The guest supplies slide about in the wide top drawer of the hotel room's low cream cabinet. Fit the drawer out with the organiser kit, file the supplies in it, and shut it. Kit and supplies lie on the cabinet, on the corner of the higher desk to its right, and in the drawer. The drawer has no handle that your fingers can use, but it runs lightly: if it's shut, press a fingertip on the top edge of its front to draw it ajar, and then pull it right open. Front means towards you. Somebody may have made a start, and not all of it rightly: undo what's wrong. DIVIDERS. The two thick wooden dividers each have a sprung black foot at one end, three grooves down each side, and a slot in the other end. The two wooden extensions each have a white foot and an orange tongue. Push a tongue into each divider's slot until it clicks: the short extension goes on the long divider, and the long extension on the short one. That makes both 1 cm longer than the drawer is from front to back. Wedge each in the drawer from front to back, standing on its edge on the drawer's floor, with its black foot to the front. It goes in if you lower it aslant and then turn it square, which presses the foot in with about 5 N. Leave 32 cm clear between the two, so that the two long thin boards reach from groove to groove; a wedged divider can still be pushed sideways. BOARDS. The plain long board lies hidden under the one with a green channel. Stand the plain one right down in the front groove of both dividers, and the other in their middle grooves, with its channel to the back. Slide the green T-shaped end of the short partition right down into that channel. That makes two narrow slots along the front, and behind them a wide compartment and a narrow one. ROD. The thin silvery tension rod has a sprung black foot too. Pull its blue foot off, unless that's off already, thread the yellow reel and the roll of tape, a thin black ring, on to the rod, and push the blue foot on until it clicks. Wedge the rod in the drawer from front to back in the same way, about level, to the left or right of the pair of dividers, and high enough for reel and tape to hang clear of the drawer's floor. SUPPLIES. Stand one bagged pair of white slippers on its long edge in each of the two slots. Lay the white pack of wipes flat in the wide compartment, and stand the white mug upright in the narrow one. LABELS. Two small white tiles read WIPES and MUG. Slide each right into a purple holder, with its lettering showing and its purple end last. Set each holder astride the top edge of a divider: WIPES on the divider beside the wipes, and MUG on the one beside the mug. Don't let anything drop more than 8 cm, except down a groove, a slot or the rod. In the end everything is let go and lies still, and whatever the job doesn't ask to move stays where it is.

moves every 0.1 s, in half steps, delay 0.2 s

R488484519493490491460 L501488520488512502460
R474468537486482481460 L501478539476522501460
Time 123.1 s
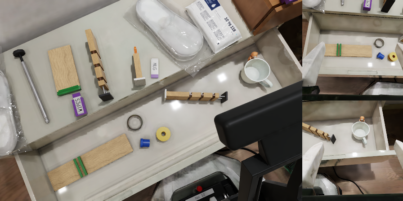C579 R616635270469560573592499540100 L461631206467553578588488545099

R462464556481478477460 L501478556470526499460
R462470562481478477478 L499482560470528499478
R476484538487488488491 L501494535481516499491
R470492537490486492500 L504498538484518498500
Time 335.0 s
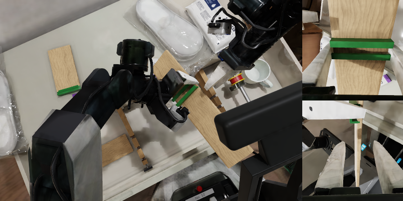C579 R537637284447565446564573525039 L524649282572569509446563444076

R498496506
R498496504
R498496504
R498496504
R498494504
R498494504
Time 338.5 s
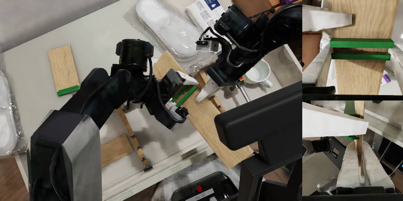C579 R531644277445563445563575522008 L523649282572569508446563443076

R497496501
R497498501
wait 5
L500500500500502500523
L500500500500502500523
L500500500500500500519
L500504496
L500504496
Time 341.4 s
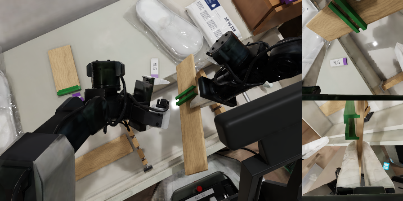C579 R530655274449583476586547481008 L508653276568571520491535407098

R496536490499530480493 L475532481476468501500
R496538490502528479493 L475532481476468501500
R493538491502528479493 L476532479476468501500
R492538493501530481493 L478532480476470501500
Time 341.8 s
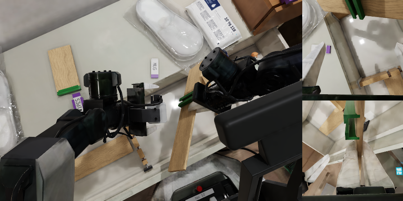C579 R530662273457589485586535463008 L505658274564573523511521403098

R494542493501530481493 L477532482476470501500
R495544491499528480493 L477534482476468501500
R494546493499528480493 L478534480474468500500
R493546495501530481493 L478534480474468500500
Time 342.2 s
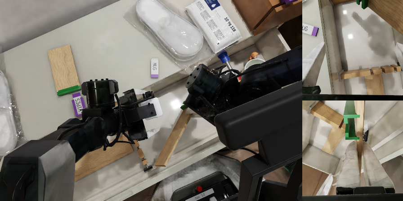C579 R530671271470595495579521442008 L501664272559577526536503407098

R493548495502530479493 L477536482476468501500
R494550493502530479493 L478538480476470501500
R492552493502530479493 L479536478474470500500
R494554493500528478493 L479536478474468500500
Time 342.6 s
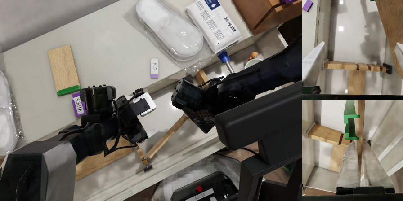C579 R529680270484599500566511426008 L497669270554580526557488418098

R492558493500528478493 L478536480474468500500
R493562495502530479493 L477536478473470502500
R496568500502522486493 L476536479473470502500
R497574503501512492493 L478534480476470501500
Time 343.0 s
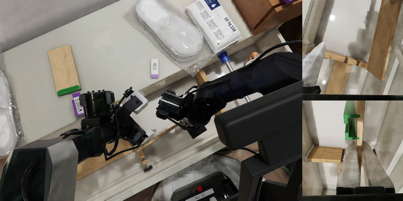C579 R528691267500600502549502413008 L494675267550583524573475437098

R502550505502508494493 L485524483484482502500
R500520504 L485524483482480501500
R496500505 L482528482477472499500
R495496507 L478536480474468500500
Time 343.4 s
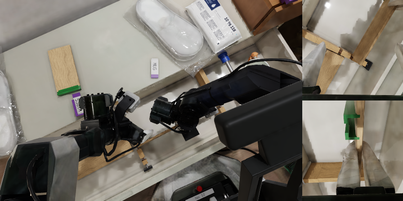C579 R528701267505600502545499411008 L491679266546586522583467454098

R498498506 L476536479474468500500
R498498504 L478534480476470501500
R500498504 L477532482476468501500
R500498504 L479530483476470501500
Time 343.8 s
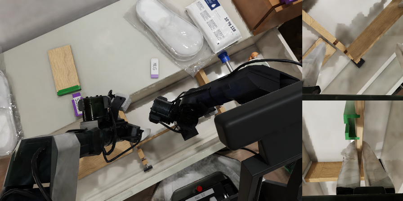C579 R528701267504600502544500410008 L488684263544588519589461477098

R500498504 L481528483478476500500
R500498504 L485522485482482501500
R500498504 L488514487488490502500
R500498504 L489512489491490501500
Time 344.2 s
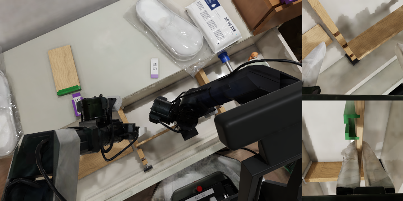C579 R528701267504600502544500410008 L484689261541590514591458502098

L489514489488486502500
L488518487487486501500
L488516487487488501500
L488514487487488501500
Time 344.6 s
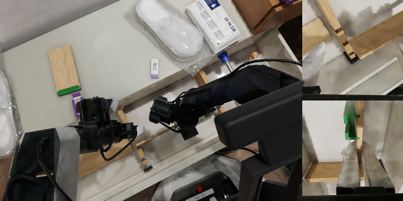C579 R528701267504600503544500410008 L483691261541590513590458512098

L493510491491494501500
L494506493
L494504493
L494504493
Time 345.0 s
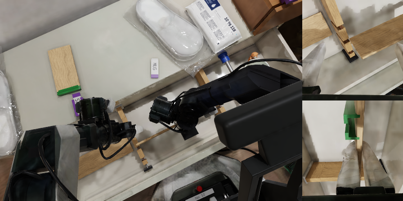C579 R528701267504600503544501410008 L482693260540591511589458518098

L497504492
L497504492
L497504492
L497504492
L497502492
L498502495
hold
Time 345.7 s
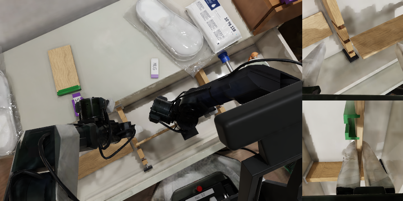C579 R528701267504600503544501410008 L482693260540591510589458518098

L497502497
L497502497
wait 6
R505514493497498501493
R512528487497498503493
R515528489
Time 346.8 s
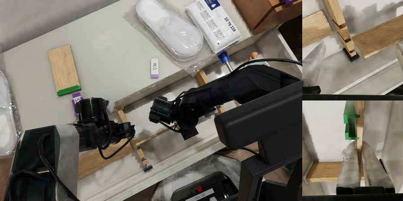C579 R528701267503600503544501410008 L482693259540591510589459519098

R516520493
R506510496
R502504496500498500493
R500502494498496499493
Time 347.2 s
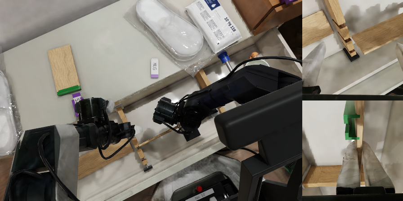C579 R530705266503600502543501410008 L482693259540591510589459519098

R500502494
R501502492500496500493
R501502492
R501500492498494499493
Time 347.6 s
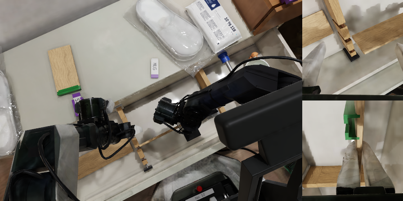C579 R530705266503600502544501410008 L482693259540591510589459519098

R500500494
R494504498
R491508501499500502493
R491512501
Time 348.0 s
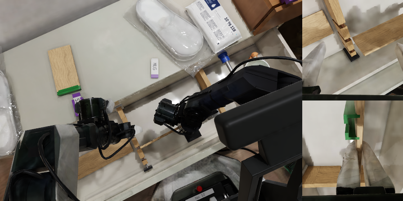C579 R531705266503600502546500411008 L482693259540591510589459519098

R496516500
R496516498499500502493
R499516497498502504493
R502512496
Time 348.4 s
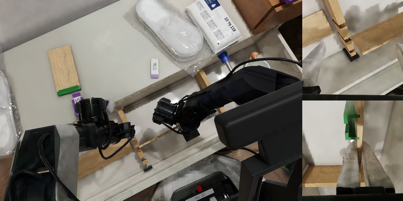C579 R529707266502600502546501411008 L482693259540591510589459519098

R502506496497502501493
R502502494
R502502494500502500493
R502502494
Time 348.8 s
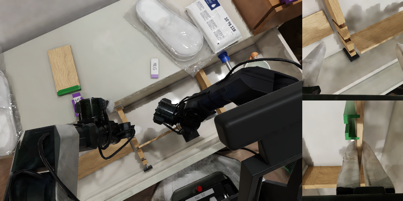C579 R529708266501600501545501411008 L482693259540591510589459519098

R502502496500502500493
R502500494498504499493
R503500493
R502504496499502502493
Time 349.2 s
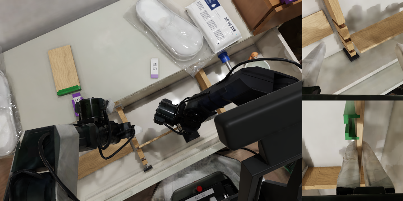C579 R530708265501600501544501410008 L482693259540591510589459519098

R503506499498498504493
R502510501
R503512503497498503493
R501510503
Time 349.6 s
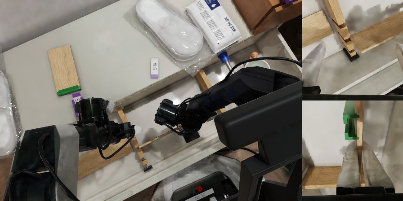C579 R530709265500600501543501410008 L482693259540591510589459519098

R503506499
R501504498
hold
hold
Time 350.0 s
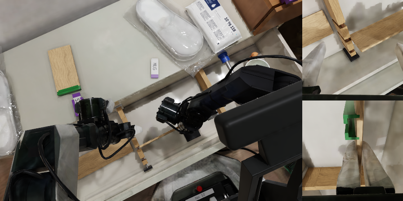C579 R530710266499600500543500410008 L482693259540591510589459519098

R499508497
R499514497
R501518498
R503520499
R501520498
R502520496
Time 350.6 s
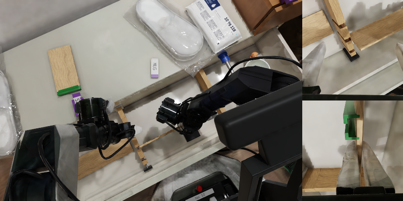C579 R530712266499600500543501410008 L482693259540591510589459519098

R502518496
R502514496
R502514496
R500518496
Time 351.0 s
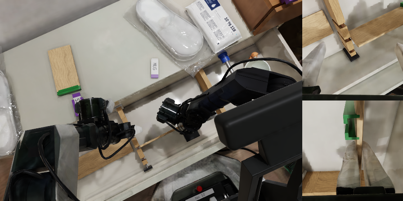C579 R531715266499600500543501410008 L482693259540591510589459519098

R500520496
R502520496
R502518496
R502518496
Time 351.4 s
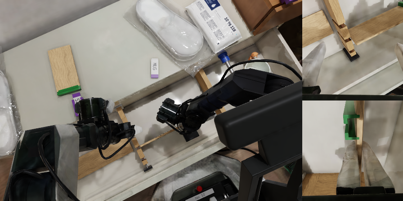C579 R530718266498600500543501410008 L482693259540591510589459519098

R502520496
R502516496
R502516496
R502518494
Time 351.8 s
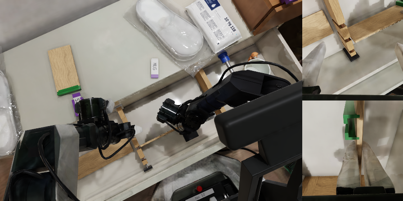C579 R531720266498600501543501410008 L482693259540591510589459519098

R500520494499498497493
R502520494
R502520496
R504520495
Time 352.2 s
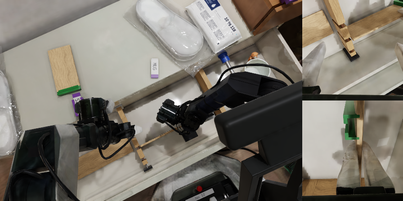C579 R530723266499600501543501410008 L482693259540591510589459519098

R503520497
R502516494
R502510494
R502508494
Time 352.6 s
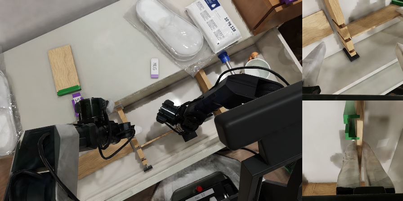C579 R531725266499600501544501410008 L482693259540591510589459519098

R502510494
R502510494
R502510494
R502508494
R502508494
R502508494
R502508494
R504508495
R500502496
R496494498
R493496495
R492496494
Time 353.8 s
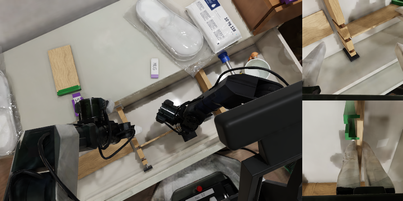C579 R530725266499600501544501410008 L482693259540591510589459519098

R493496495
R496496494
R494496493
R494496493
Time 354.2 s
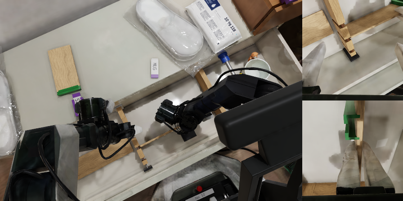C579 R530725266500600500544500410008 L482693259540591510589459519098

R496498494
R496498494
R494496493
R496498494
R496498494
R496496494
R494496493
R496498494
R496496494
R496496494
R494496493
R493496495
R496498494
R496498494
R496498494
R496496494
R494496493
R495498496
R496498494
R496498494
R496498494
R500496496501498503493
R503496497498496504493
R502494496
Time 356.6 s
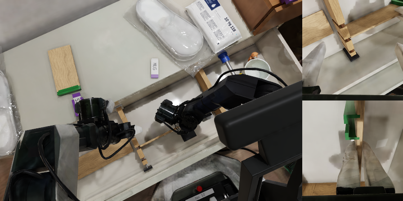C579 R530725266500600501544501410008 L482693259540591510589459519098

R502498496
R499498497
R497498497
R497498497
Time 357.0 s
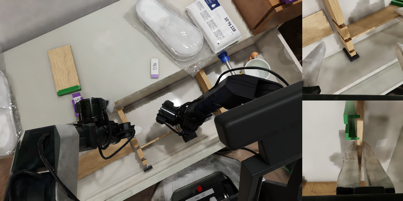C579 R530725265499600500545501411008 L482693259540591510589459519098

R497496497
R496496498
R496496498
R496496498
R496496498
R496496498
R497498497
R497498497
hold
hold
R497498497
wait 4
R498498499
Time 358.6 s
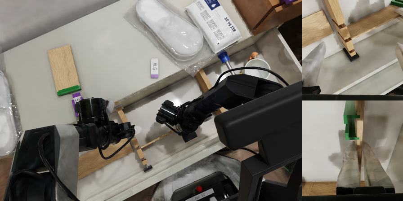C579 R530725265499600500545500411008 L482693259540591510589459519098

hold
hold
hold
hold
R497500501
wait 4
R501500503502502501493
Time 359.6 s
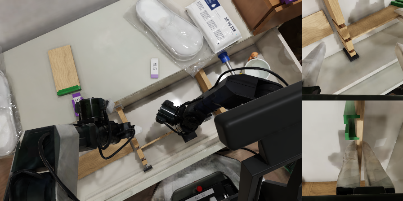C579 R530725265499600499545500411008 L482693259540591510589459519098

R504500506
R505500504
R505500504
R504500506
R502500505
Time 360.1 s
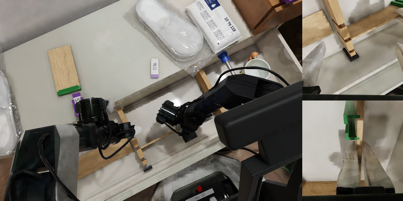C579 R530725265499600500545500411008 L482693259540591510589459519098

R502500505
R505500504
R505500504
R504500506
R502500505
R502500505
R505500504
R505500504
R505500504
R502500505
R502500505
R504500506
R505500504
R503500503
R502500505
R505500504
R503500503
R502500505
R505500504
R505500504
R502500505
R501500509
R501500513
R501500513
R502500512
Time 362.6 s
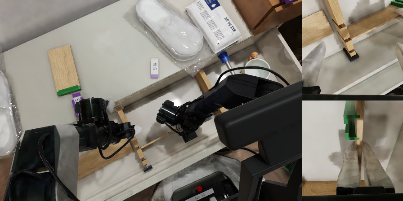C579 R530725265499600499545500411008 L482693259540591510589459519098

R503500510
R503500510
R503500510
R503500510
R503500510
R503500510
R503500510
R503500508
R503500508
R503500508
R503500508
R503500508
R501500507
R500500504
R500500504
R500500504
R500500504
R500500504
R500500504
hold
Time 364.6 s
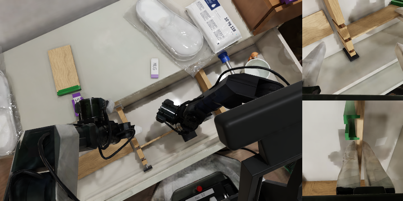C579 R530725266498600499545500410008 L482693259540591510589459519098

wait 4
R503500499
R503500497
R502500496
R498500495
R498500495
R498500495
R497500497
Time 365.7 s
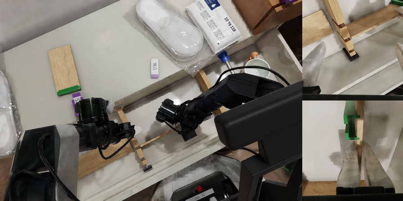C579 R530725266498600499544500410008 L482693259540591510589459519098

R498500495
R500500496
R500500496
R498500495
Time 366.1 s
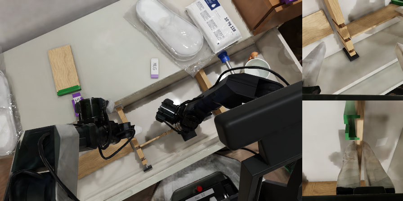C579 R530725266499600500544500410008 L482693259540591510589459519098

R498500495
R500500496
R500500496
R500500496
R500500496
R500500496
R500500496
R500500496
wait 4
L502522479497494497460
L506544459495490491460
L505556446491490490460
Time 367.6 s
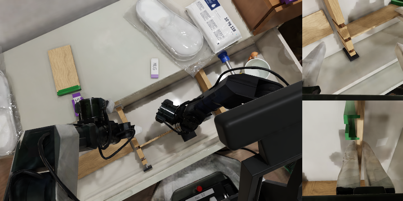C579 R530725266498600500544501410008 L482694258540591510589459520084

L504556443490488492460
L504554448491488490460
L507554447491490490464
L504556448490488492480
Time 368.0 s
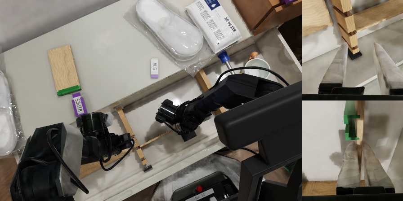C579 R530725266498600500544501410008 L483705248546589509584454529019

L505556446491488490500
L503550450493490491500
L507550468493494495500
L510548491
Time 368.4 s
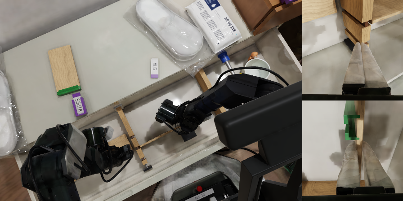C579 R530725266498600500544501410008 L484716238551586508578451538000

L512542503
L508526506
L508522507
L507520509
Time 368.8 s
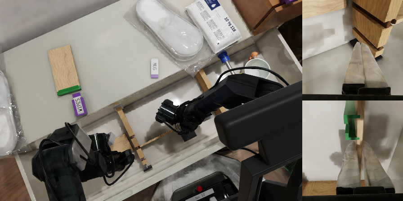C579 R530725266498600500544501410008 L485723236551586506577451540000

L510520508
L508518507
L505516509
L505516509
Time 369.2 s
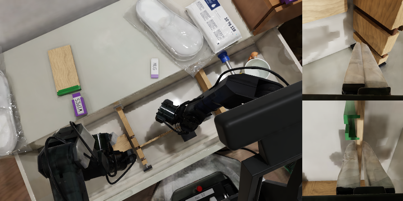C579 R530725266498600500544501410008 L486727237552585506577450540000

L506516507
L506514507
L503508508
L501502507
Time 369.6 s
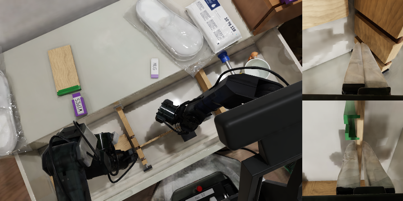C579 R530725266498600500544501410008 L487729237552585506577450540000

L500500506
L500500504
L500500504
L500500504
L500500504
L500500504
L500500504
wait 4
L505500504501498498500
L510500508
L512500507
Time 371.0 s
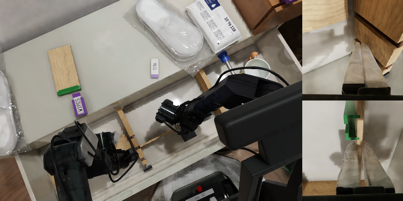C579 R530725266498600500544501410008 L487730238551585507577450540000

L514500508501502498500
L514500508
L516498509502500496500
L515498506
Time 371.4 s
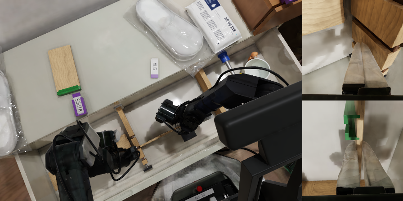C579 R530725266498600500544501410008 L488730239551586507577451540000

L513498505504502495500
L513496505504502495500
L513496505
L513496505
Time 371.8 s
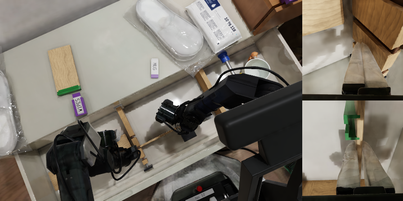C579 R530725266498600500544501410008 L489730240551586507577451541000

L513496505
L513496505
L511496505
L509496504
L506498500
L504498500
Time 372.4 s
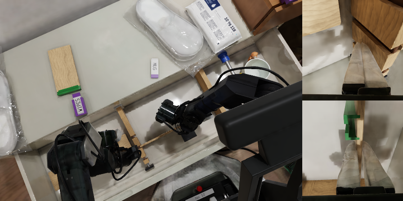C579 R530725266498600500544501410008 L489730240552585508577450540000

L504498502
L506496502
L506496502
L504498500
L504498500
L504498500
L504498500
L504498500
L504498502
L504496502
L504498502
L504498500
L504498500
L504498502
R501502503 L485478489498500499500
R505504504 L465458479
R506504502500500500514 L453440478498502504500
R504504502500500500513 L447436481499504508500
R501502503500500500509 L467458484500502506500
